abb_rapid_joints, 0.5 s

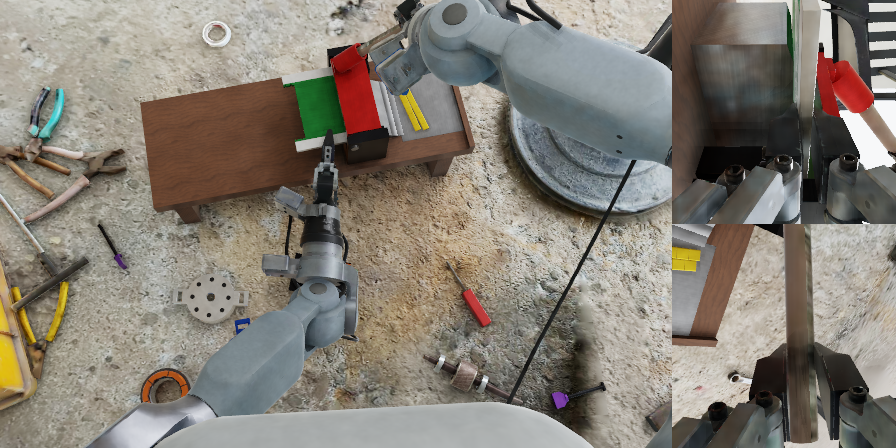R joints 16 55 -70 81 -19 -22 -43, 681 -131 322, 61 8 -79, 64 55 54, 15. L joints 52 -84 23 -54 -127 -32 40, 564 -7 196, 99 -11 0, 0 1 100, 6. Camera 104 7 1197, 29 -2 -96, -5 -100 0
T_ROB_R: MoveAbsJ [15.7,55.1,-70.0,81.4,-19.0,-22.4,-42.7], vmax, fine, tool0;
T_ROB_R: g_MoveTo 15.2;
T_ROB_L: MoveAbsJ [52.0,-84.3,22.7,-54.4,-126.8,-32.1,40.4], vmax, fine, tool0;
T_ROB_L: g_MoveTo 5.8;

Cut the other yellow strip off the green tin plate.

T_ROB_R: MoveAbsJ [16.0,54.8,-70.0,81.9,-19.0,-22.3,-42.3], vmax, fine, tool0;
T_ROB_R: g_MoveTo 39.8;
T_ROB_L: MoveAbsJ [54.1,-78.6,22.0,-59.6,-127.8,-30.3,39.9], vmax, fine, tool0;
T_ROB_L: g_MoveTo 0.0;
